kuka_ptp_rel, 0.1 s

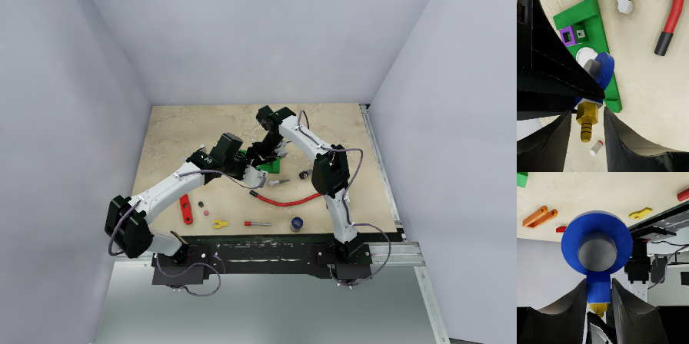R joints 34 130 121 -79 -34 94, 310 47 158, -28 49 -82, -87 -50 0, 22. L joints -40 81 66 -36 11 77, 291 60 185, 34 -54 -77, -75 34 -57, 33. Camera -163 8 966, 48 0 -88, -1 -100 -1

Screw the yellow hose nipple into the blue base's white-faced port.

R: PTP_REL {A1 0.00, A2 0.01, A3 -0.06, A4 0.02, A5 0.03, A6 0.00}
R: GRIP(8.6)
L: PTP_REL {A1 1.30, A2 -2.01, A3 -0.29, A4 -1.00, A5 0.10, A6 -1.56}
L: GRIP(33.4)
